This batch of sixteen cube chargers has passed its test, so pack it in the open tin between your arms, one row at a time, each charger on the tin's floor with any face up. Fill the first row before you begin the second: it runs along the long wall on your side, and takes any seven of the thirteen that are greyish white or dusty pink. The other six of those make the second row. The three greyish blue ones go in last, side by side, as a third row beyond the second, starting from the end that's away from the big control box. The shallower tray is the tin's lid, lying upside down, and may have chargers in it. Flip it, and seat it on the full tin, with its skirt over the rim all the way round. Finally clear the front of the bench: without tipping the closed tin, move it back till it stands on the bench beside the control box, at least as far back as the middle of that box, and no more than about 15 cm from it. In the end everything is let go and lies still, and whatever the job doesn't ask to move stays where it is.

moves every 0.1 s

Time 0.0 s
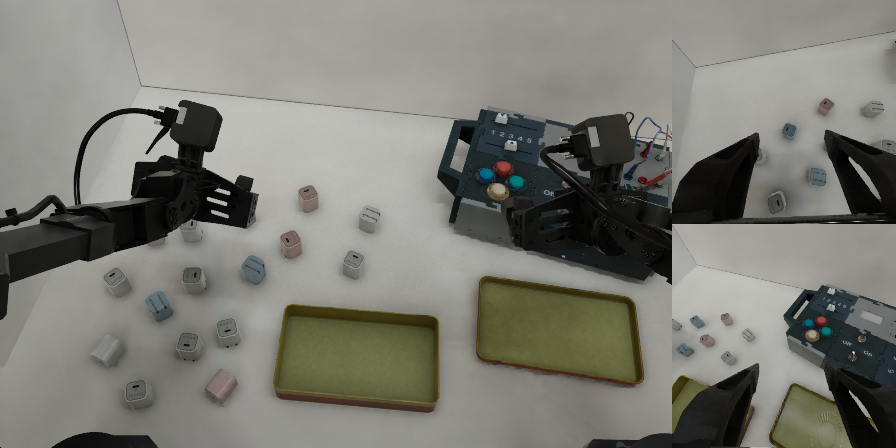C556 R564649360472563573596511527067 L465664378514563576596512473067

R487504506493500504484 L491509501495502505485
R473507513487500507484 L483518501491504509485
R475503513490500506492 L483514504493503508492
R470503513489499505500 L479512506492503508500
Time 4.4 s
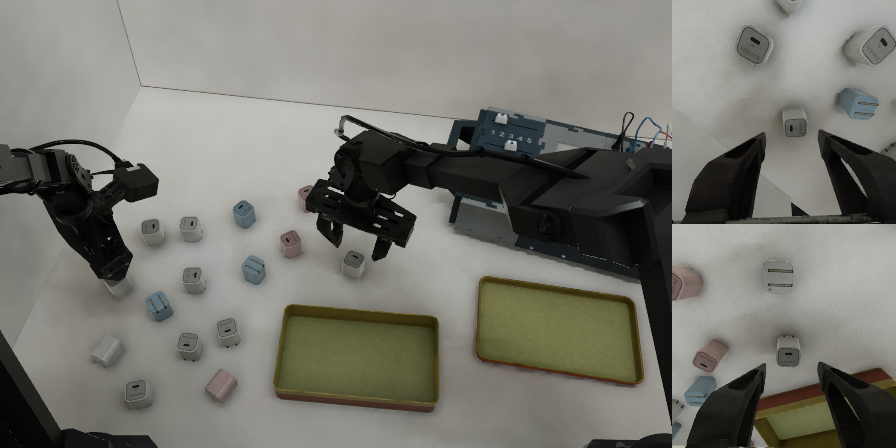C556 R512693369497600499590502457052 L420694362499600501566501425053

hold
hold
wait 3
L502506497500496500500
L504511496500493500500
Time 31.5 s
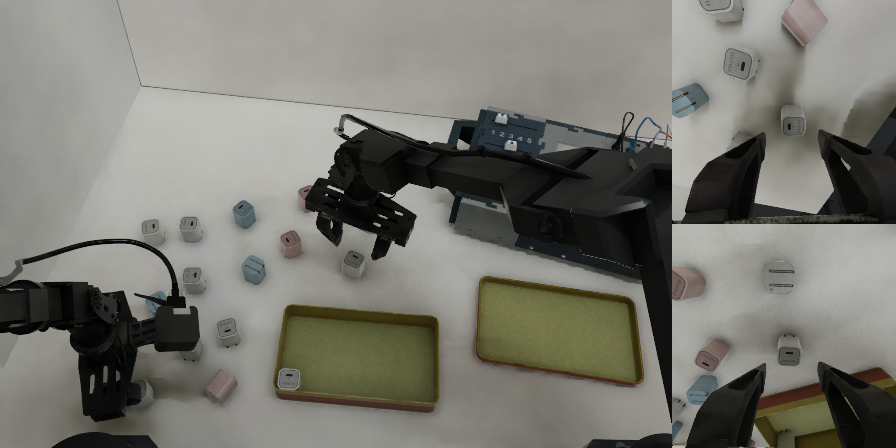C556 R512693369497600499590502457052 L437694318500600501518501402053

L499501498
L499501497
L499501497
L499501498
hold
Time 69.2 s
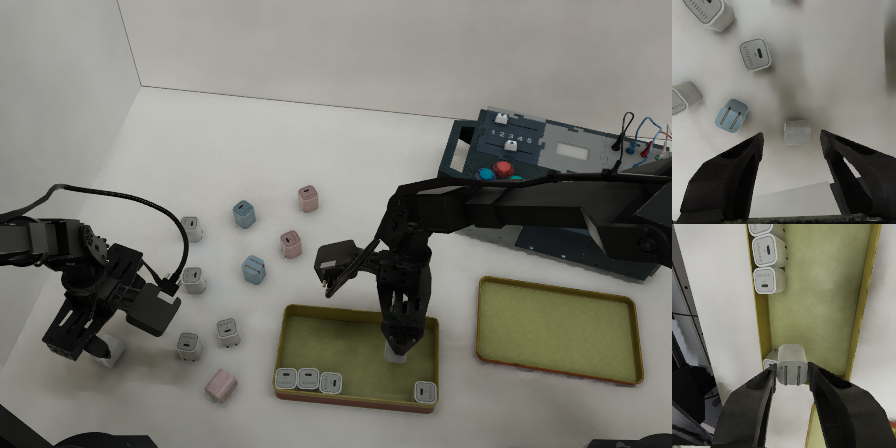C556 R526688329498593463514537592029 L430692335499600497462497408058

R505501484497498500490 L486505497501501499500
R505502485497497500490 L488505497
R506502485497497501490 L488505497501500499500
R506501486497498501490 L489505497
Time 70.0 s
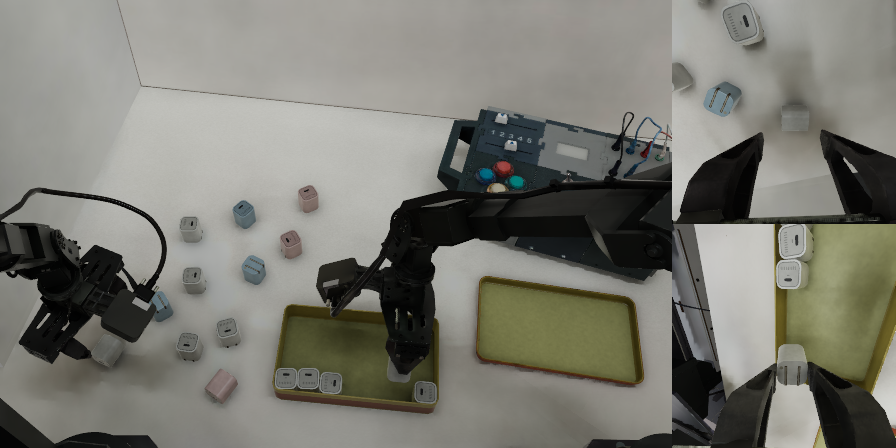C556 R527689323498591459509541591029 L423693336500600502459502409058

R505501492 L495503497
R505501493 L497503496
R505501494 L497503496
R505501494 L498503495
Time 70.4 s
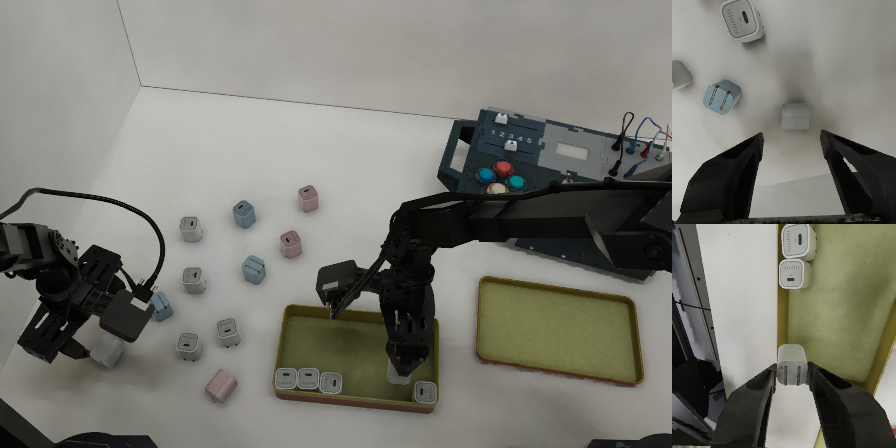C556 R527689322498591459508541591029 L423694336500600502459502409058

R505501494 L498503495
R504501496 L498502496
R502500497 L499502497
R501500498 L500501497
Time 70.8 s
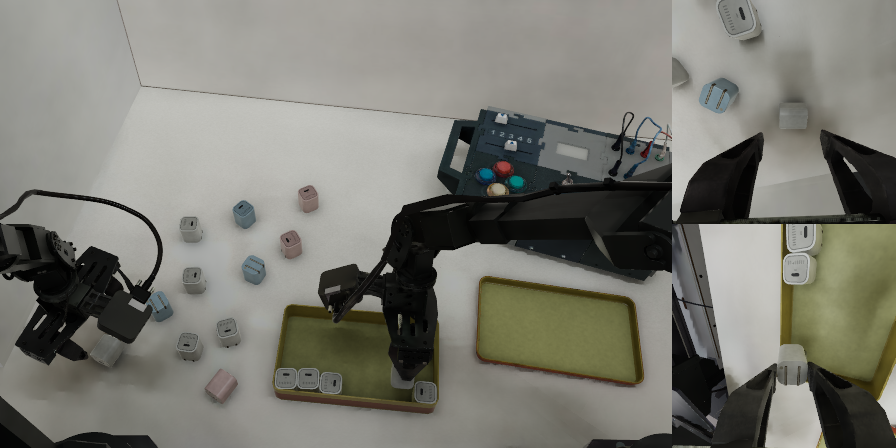C556 R528689321499591458508542590029 L422694335500600502459501409058

L500501498
L501501498
L501501498
L501501498
hold
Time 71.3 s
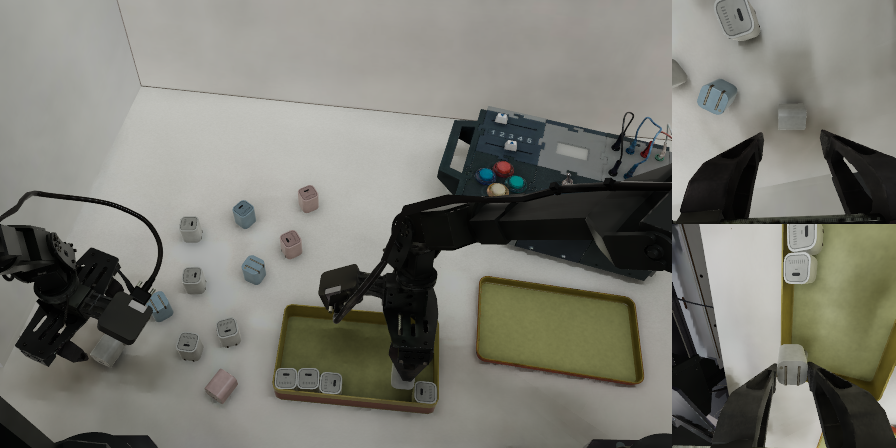C556 R528689321499591458508542590029 L422694335500600501459501409058

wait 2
R500504499
R499508499501501501490
R500516499
R500524500
R502527499
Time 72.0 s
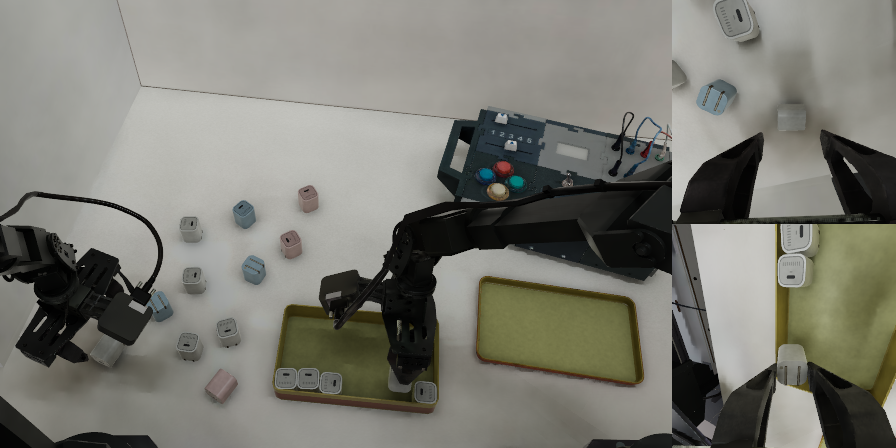C556 R527693321497591459508541591029 L422694335500600501459501409058

R503527499
R508520499
R513514499
R511509499
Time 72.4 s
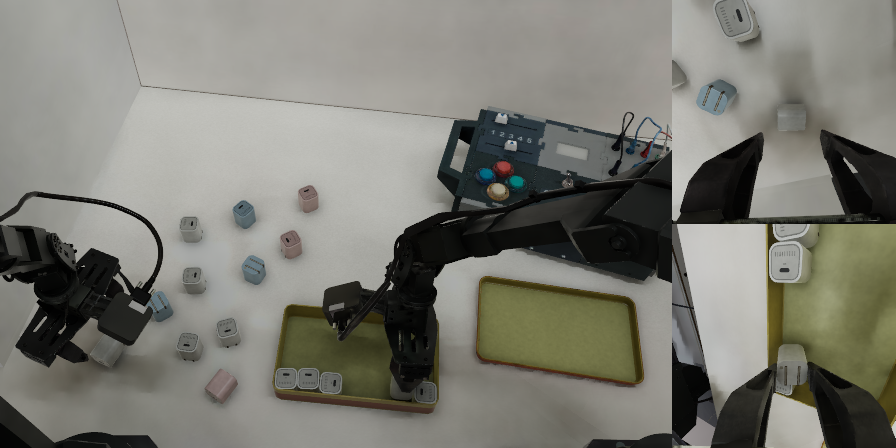C556 R529698321498591459507541591029 L422694335500600501459501409058

R507507499
R505506498 L501506499
R504506499 L502512498
R504506499 L502512498500499499500
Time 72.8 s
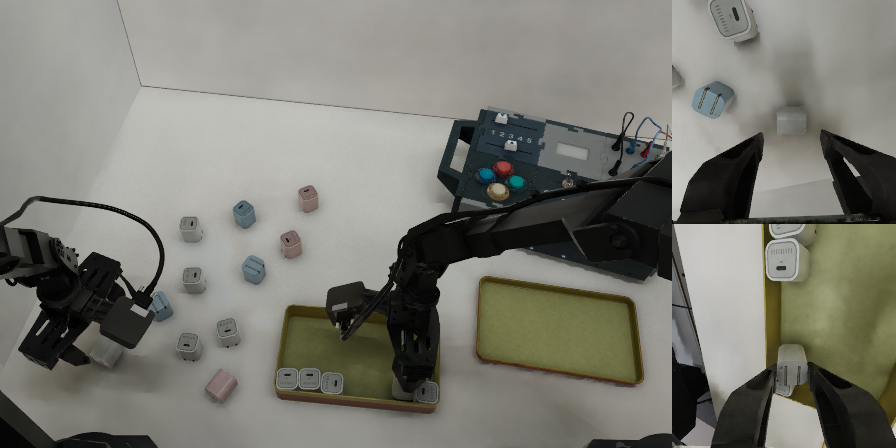C556 R529699321497591459508541591029 L422697334500600501459501409058

R504506499 L502511499500499499495
R504506499 L501510499500500500495
R503504499 L500510499
R502503500 L500509499
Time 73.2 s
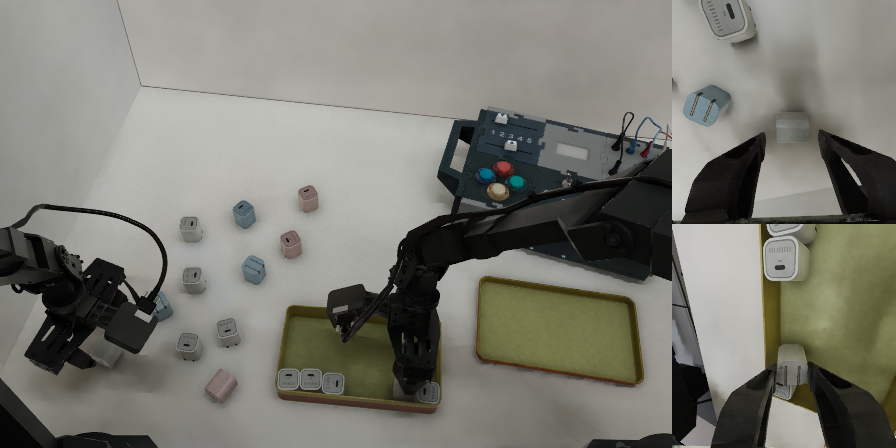C556 R530700320498591459508541591029 L422700334500600502460501409053

R501502500 L500508499
L500508499
R500501501 L501508499
L501505499
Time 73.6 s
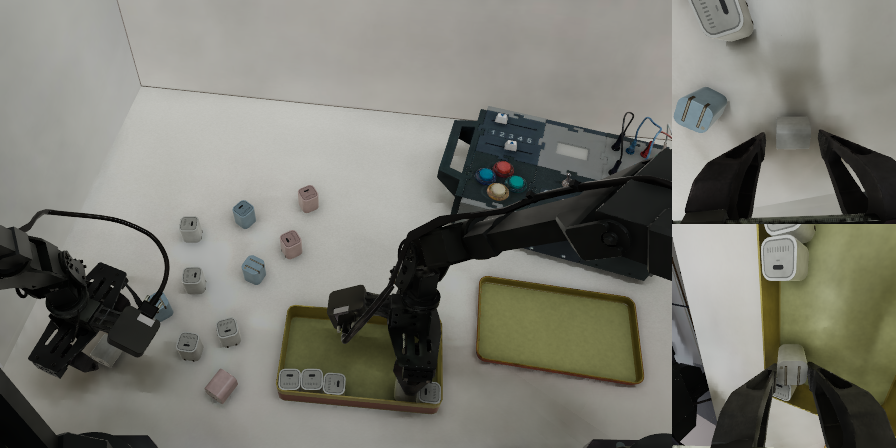C556 R530701320498591458508542591029 L422703334500600502460501409053

L500502499
hold
hold
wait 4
R498500500500500500514 L500500499500500500494
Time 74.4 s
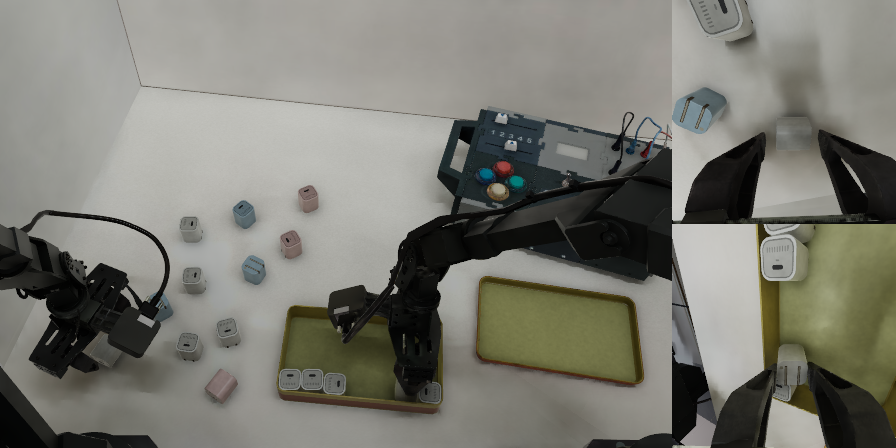C556 R530701320498591458508542591030 L422703334500600502460501409052

R498500500500500500512 L501500499500500500494
R496495497500500500509 L501500500500500500494
R494490495
R493490489500500500507
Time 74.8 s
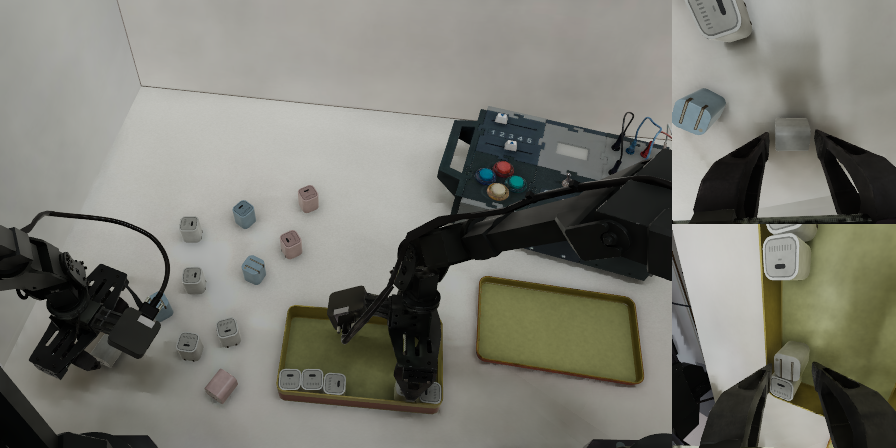C556 R530700320499591458509542590041 L422703334500600501460501409045

R493492485501500500507
R496495484500500500510 L500500501500500500495
R498497485501500501507 L500500501500500500495
R500497491 L500500500500500500477
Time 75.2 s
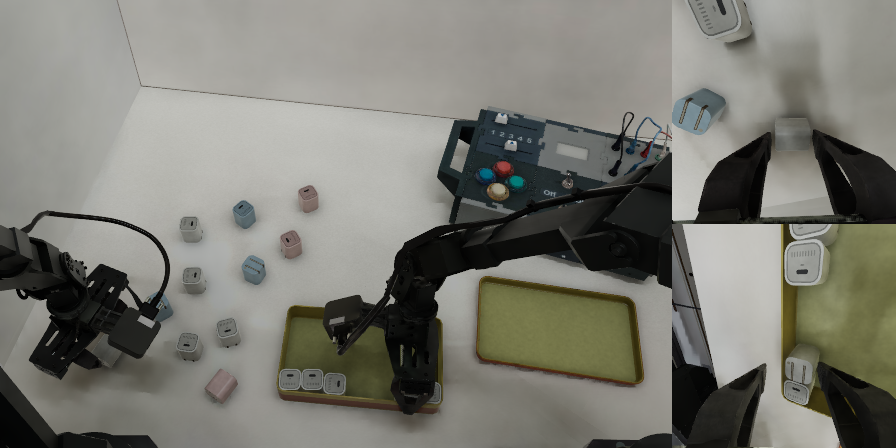C556 R529699316498591458509542590052 L422703334500600501460501409037

R501497497 L500500500500500500479
R501497499500500500509 L500500500500500500487
R501496500500500500509 L500499500500500500487
R500481501500500500505 L500487500500500500487
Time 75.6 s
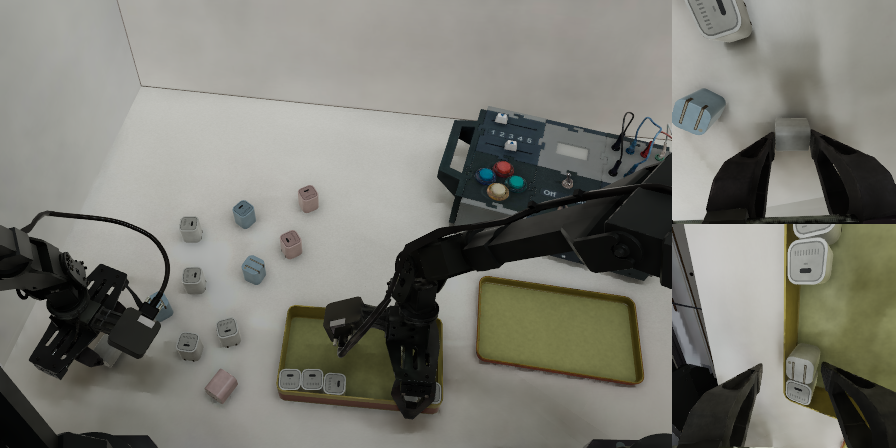C556 R529698315499590457509543590060 L423703334500600501460501409034

R500465502 L500474500
R506454501503507499500 L504464501498498501490
R512451501505515497500 L508461501497497501490
R522458497505519496491 L519470502496497502490
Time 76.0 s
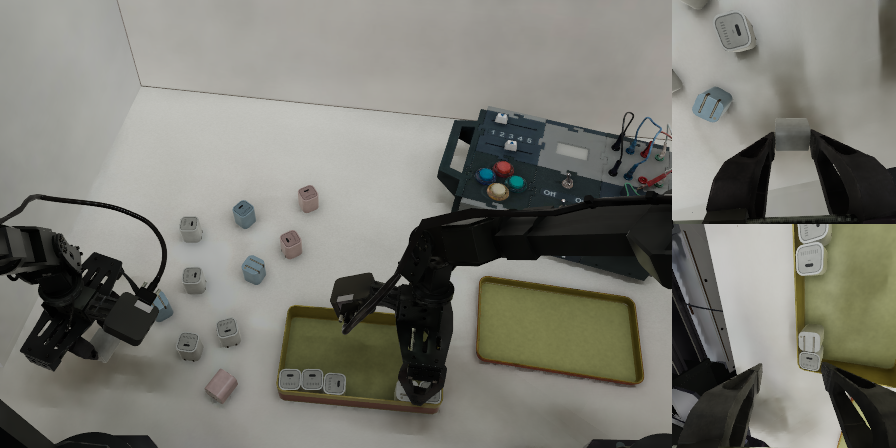C556 R532684315496592461520539590059 L425692332500600496464497407034

R528466494504519496491 L527478502497498502490
R523478495503513497495 L523487504498500502490
R522487494503513497500 L526491503498500501490
R525492493503515496500 L532493502498498501490
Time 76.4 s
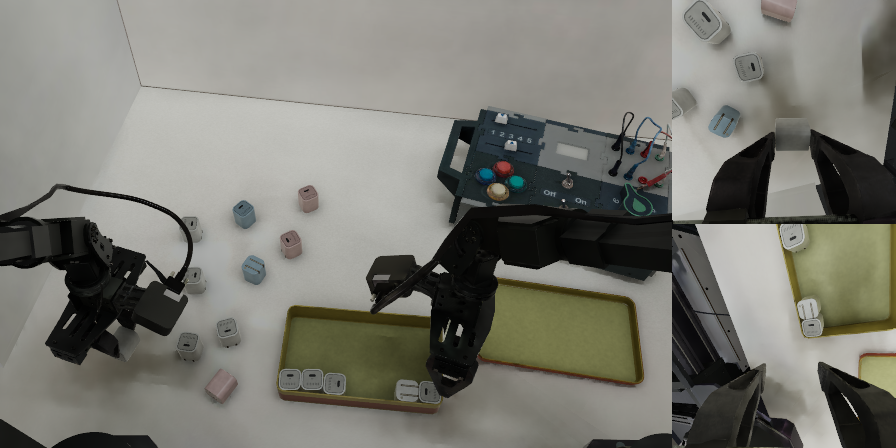C556 R540676314493594465538535586052 L434689330499600491467491406034

R522494494503513497500 L532494503499499501490
R524496495503514497500 L535495503499499501490
R525498494503516496500 L537495503498498501490
R522499495503514497500 L534495503498499501490
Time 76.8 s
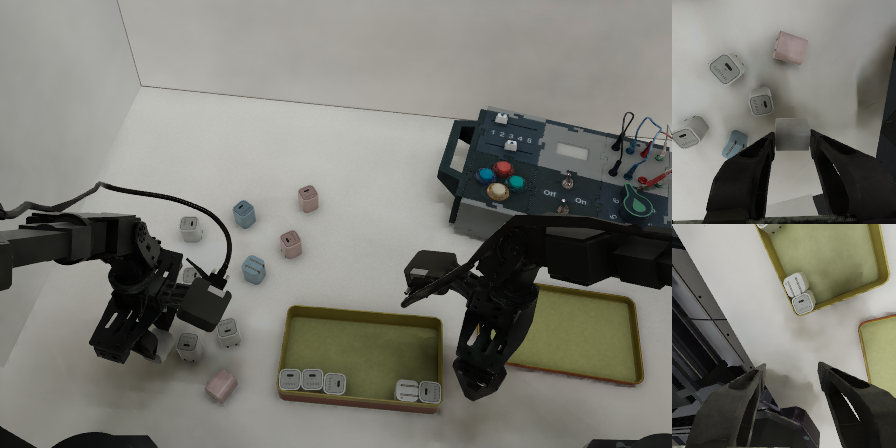C556 R548675312491595470553530579052 L446688329497599487470487406034

R523500495503514496500 L535497502497499501490
R525500494503515496500 L538498501497498501490
R523501494502514496500 L535498502498499500490
R524502494502514496500 L537498501498499500490
